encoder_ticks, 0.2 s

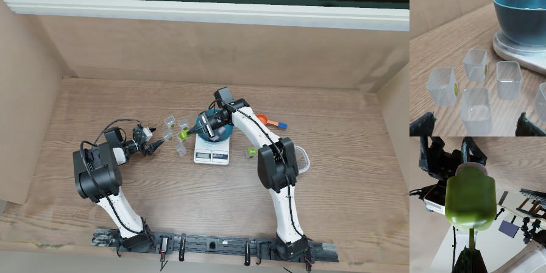R joints 28 135 115 -49 -69 82, 383 115 176, -29 90 -32, -78 -42 -47, 3. L joints 24 117 49 20 67 51, 413 263 77, 62 -73 -29, -78 -62 -10, 60. Camera -18 32 928, 46 3 -89, 5 -100 0
2365,3589,3354,1492,1257,2983,3,2320,3382,2608,2281,2809,2624,60

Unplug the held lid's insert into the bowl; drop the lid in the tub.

2365,3589,3354,1492,1257,2983,0,2277,3290,2530,2325,2813,2682,61
